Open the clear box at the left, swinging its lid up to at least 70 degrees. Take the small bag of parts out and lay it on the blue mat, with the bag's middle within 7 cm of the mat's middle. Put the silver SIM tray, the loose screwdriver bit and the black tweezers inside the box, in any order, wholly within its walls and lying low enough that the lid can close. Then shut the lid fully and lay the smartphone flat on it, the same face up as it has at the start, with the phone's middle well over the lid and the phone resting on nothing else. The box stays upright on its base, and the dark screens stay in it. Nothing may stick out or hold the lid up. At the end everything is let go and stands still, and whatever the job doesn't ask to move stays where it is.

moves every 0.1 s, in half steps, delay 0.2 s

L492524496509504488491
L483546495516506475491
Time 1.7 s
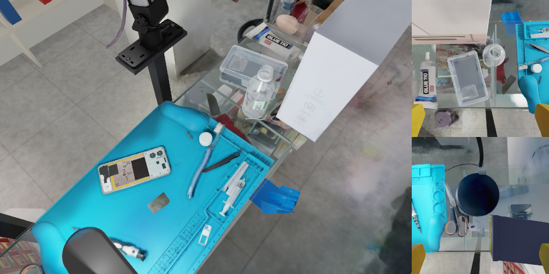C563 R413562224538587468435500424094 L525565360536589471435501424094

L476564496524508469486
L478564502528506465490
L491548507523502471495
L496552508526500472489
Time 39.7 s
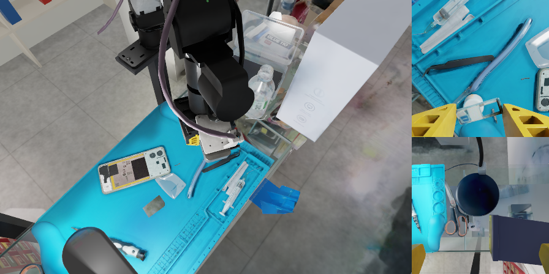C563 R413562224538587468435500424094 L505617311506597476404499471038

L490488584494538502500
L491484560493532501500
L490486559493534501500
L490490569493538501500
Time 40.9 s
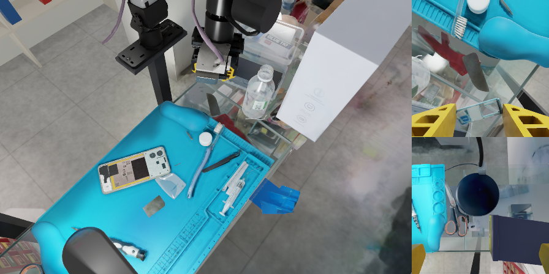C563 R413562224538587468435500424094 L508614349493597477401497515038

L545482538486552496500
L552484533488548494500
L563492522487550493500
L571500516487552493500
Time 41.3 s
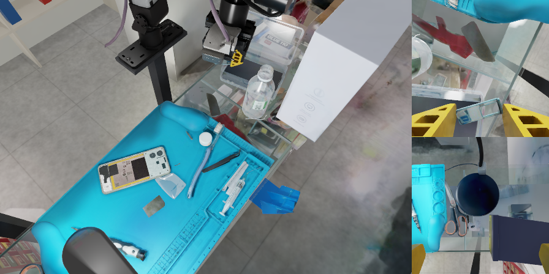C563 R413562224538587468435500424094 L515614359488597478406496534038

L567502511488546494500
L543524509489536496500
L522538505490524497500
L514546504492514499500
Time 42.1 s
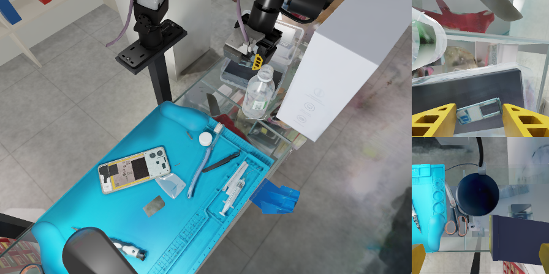C563 R413562224538587468435500424094 L529622364483596479418498558038

L487530500494502505500
L487526500495502504500
L487524500495502504500
L487524500494502505500
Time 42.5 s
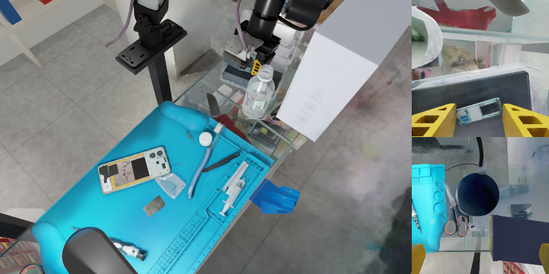C563 R413562224538587468435500424094 L529627364484596479419499558038

L487524500494502505500
L487520500495502504500
L487514500495500504500
L487508500495500504500
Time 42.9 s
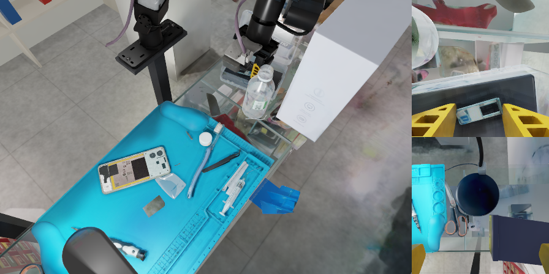C563 R413562224538587468435500424094 L529630364484596479419499559038

L487506500495500504500
L489506499495500504500
L490506500495500504500
L490506500495500504500
L490506500495500504500
L490506500495500504500
L489506499495500504500
L492504499495500504500
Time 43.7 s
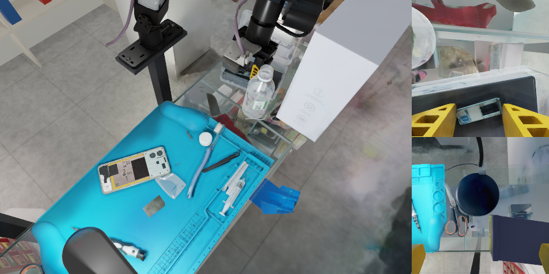C563 R413562224538587468435500424094 L529630365483596480419498559038

L495500497
L496500498
L498500497
L495500497
L496500495
L496500495
L496500495
L495500497
L495500497
L496500498
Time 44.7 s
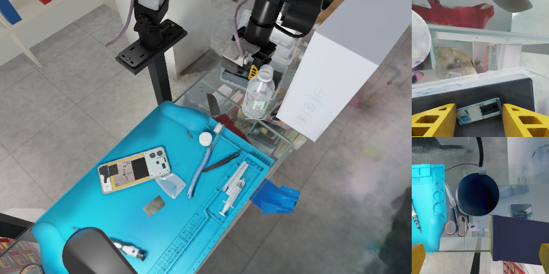C563 R413562224538587468435500424094 L528631365482596479419498558038

hold
hold
L499500498496502501514
L499500498496502501511
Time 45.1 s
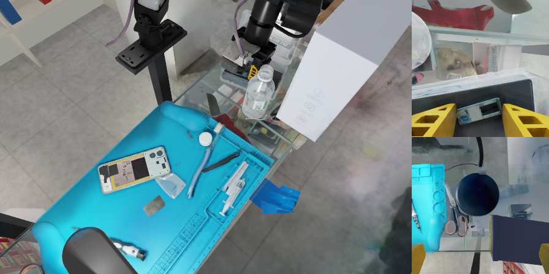C563 R413562224538587468435500424094 L528631365482596479419498558038

L496500498498502501505
hold
L505458496496498495500
L513416494497494490500
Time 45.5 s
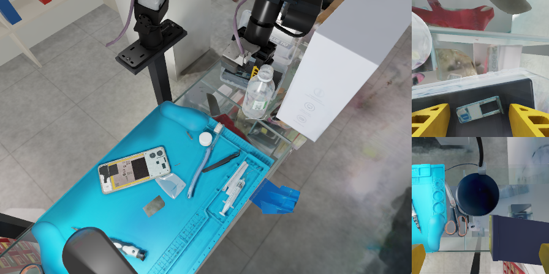C563 R413562224538587468435500424094 L528631365482596478419498559049

L499402496497480487500
L489400496500466480500
L454428503503456485500
L432460508506452488500
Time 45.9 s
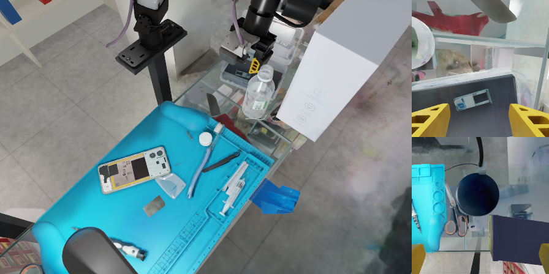C563 R413562224538587468435500424094 L526621365485596477416500554049

L429484510508460494500
L429492510508460494500
L429496513508460494500
L421498513508458494500
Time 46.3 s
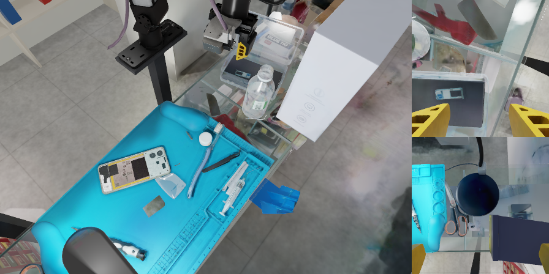C563 R413562224538587468435500424094 L515616367493597476407502538049

L423498502508452491500
L420502492508446491500
L448502495508454494500
L468500479508446494495
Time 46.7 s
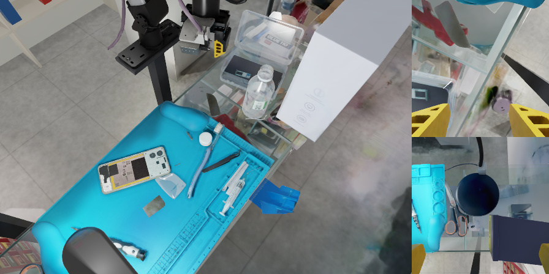C563 R413562224538587468435500424094 L499616366501598478402505521049

L476500460509442493495
L482498438508440491494
L494496431507434489494
L507488441503440488494
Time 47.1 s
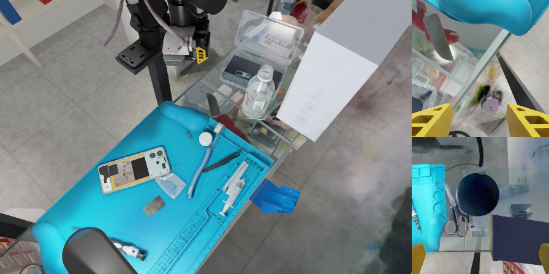C563 R413562224538587468435500424094 L492617360505598482400506506044

L520478428499444483494
L527476418498448481494
L527480408498450481494
L527482408498450481494
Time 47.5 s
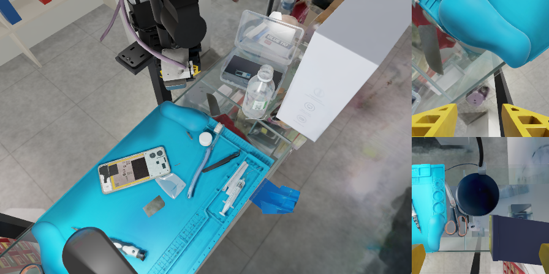C563 R413562224538587468435500424094 L489619350509599490402507483036

L527482405498450481494
L525484409498454481494
L525490409496456482494
L524494415496458482494
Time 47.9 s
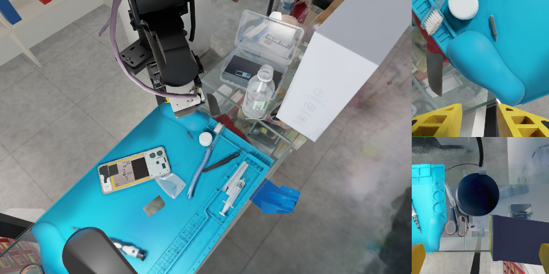C563 R413562224538587468435500424094 L491620336514599497408512464027

L522496421496462482494
L518492445495472484500
L514500469494482487500
L510506484496490488500
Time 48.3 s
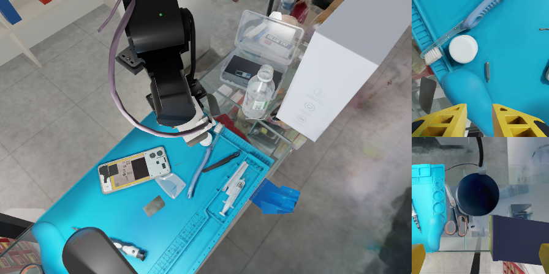C563 R413562224538587468435500424094 L493623324517599502416515448020

L510512487499496488500
L506518495501498489500
L504520502503498490500
L504518505504498492500
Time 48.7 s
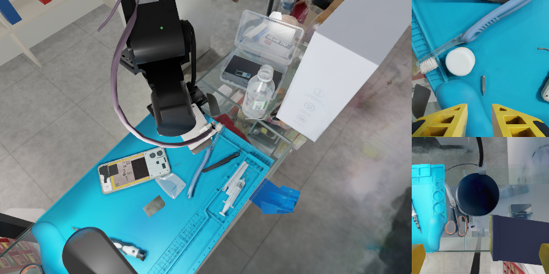C563 R413562224538587468435500424094 L494626322518598501419516443019

L504516505505498491500
L502516503504500492500
L502516503503500490500
L502512503503500490500
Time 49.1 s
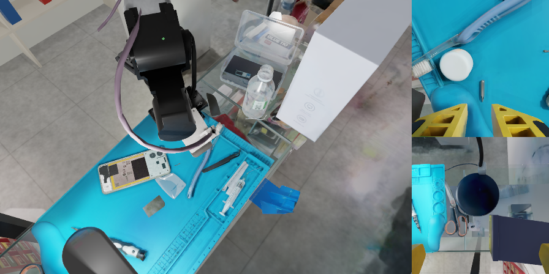C563 R413562224538587468435500424094 L494629322518598502419516443019

L504506502503500490500
L504500502503500490500
L504498502503500490500
L506498501503500490500
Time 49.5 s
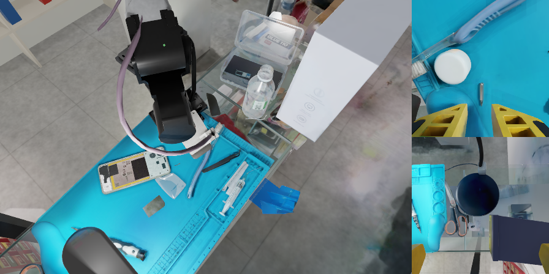C563 R413562224538587468435500424094 L494631322518598503419516443019

L506498501503500490500
L506498501503500490500
L504498499503500490500
L504498499503500490500
L504496499501500492500
L504496499499498493500
L503496500499498493500
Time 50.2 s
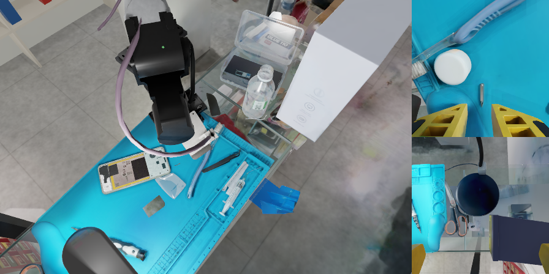C563 R413562224538587468435500424094 L494631322519598504419518444019

L503496500501500494500
L503496500501500494500
L503496500501500494500
L502496499501500494500
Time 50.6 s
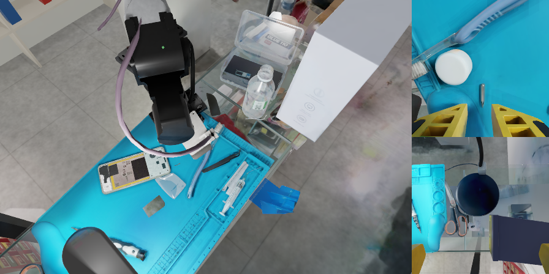C563 R413562224538587468435500424094 L494631322519598504420518443019

L503496500501500494500
L503496500501500494500
L502496499501500494500
L502496499501500494500
L503496500501500494500
L503496500501500494500
L502496499501500494500
L503496500501500494500
L503496500501500494500
L502496499501500494500
L501496502497502492500
L501496504494504492500
L499504508497504492500
L499504508497506492500
L500506503498506494500
L501508502501504494500
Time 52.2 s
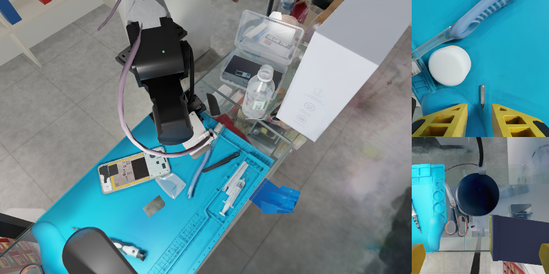C563 R413562224538587468435500424094 L493634324519598504420518443019

L502506503501504494500
L501512504501504494500
L501516507503504495500
L500514510505504496500
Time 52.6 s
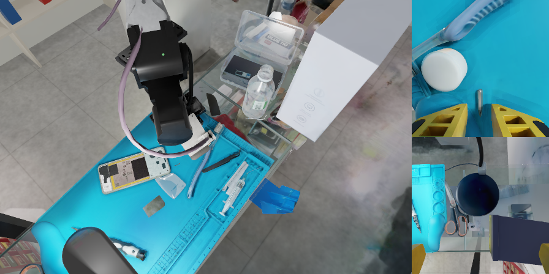C563 R413562224538587468435500424094 L493636323520598501419517444019

L499518511506502495500
L500522513508502497500
L500524513508502497500
L500528513508502497500
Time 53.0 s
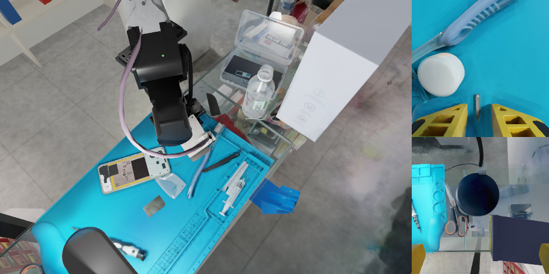C563 R413562224538587468435500424094 L494636323521598500419517444019

L500532513508502497500
L500532513508502497500
L498532514508502497500
L498532514508502497495
L498532514509502498495
L501532514509500498494
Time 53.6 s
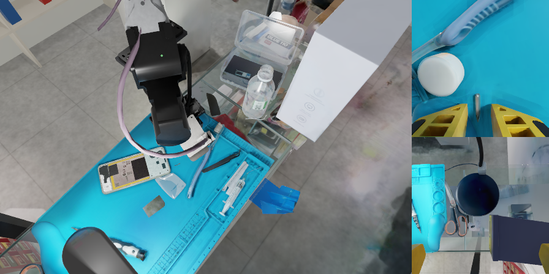C563 R413562224538587468435500424094 L493637322522598500419518444016

L502532516509500498495
L502530519509500498495
L500530520510500500495
L502530522512500499495
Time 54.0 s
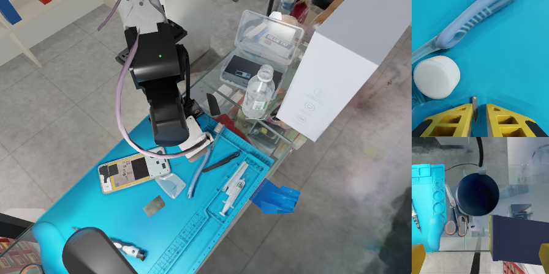C563 R413562224538587468435500424094 L493637322522598498419517444009

L503530523512500499500
L503530523512500499500
L503530523512500499500
L504496512508500497500
L507462502502500496507
L508434501
L511406489493496495500
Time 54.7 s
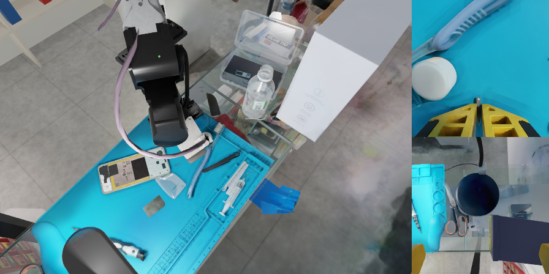C563 R413562224538587468435500424094 L492637323521598501418518445003

L513388497486488496500
L516384513482480496500
L519408541480474498500
L522434551479472499500
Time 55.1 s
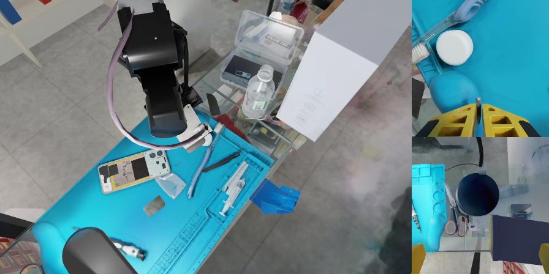C563 R413562224538587468435500424094 L492627327519598506419519445003

L519452566480474500500
L509474557488482501500
L509482559491484502500
L510486568491482502500
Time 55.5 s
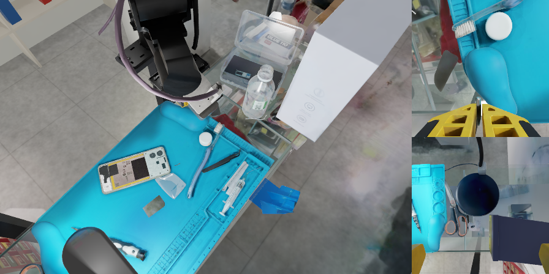C563 R413562224538587468435500424094 L495618336519598500427515434003

L516484584490480503500
L511484560491486502500
L518486555491490502500
L525490561492488503500
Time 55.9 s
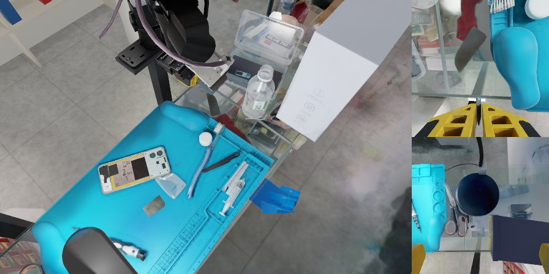C563 R413562224538587468435500424094 L497616349518598499436511424003

L532488576491486502500
L521486552493492501500
L532484538493496501500
L550484532490494500500
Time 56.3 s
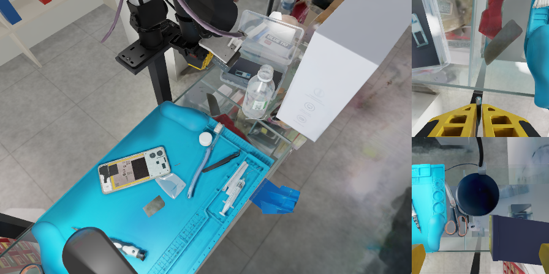C563 R413562224538587468435500424094 L503615359517598498444508417003

L567478534489492499500
L578482528489492499500
L584486520486492498500
L588490518486490498500
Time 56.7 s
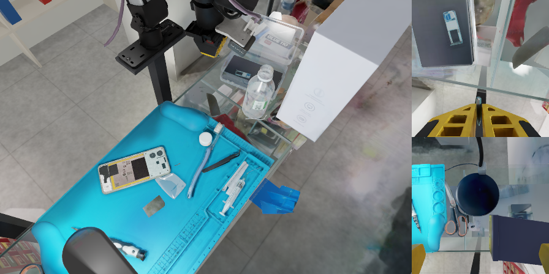C563 R413562224538587468435500424094 L509615366514599498451505413003

L562512515490496497500
L539528508493502498500
L517538505496504501500
L501536507499504506500
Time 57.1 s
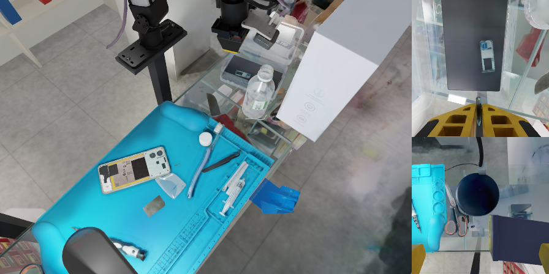C563 R413562224538587468435500424094 L522618370515599494458501409003

L497534505
L501528502
L498528501
L497524502
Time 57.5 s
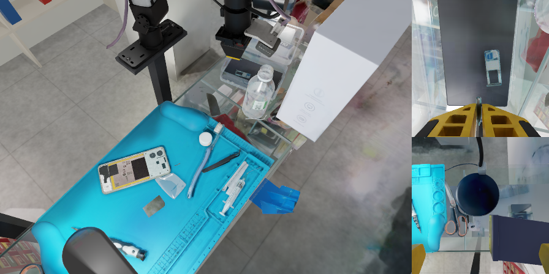C563 R413562224538587468435500424094 L523625371513599494457500410003

L498518501
L500516503
L501516502
L498518501
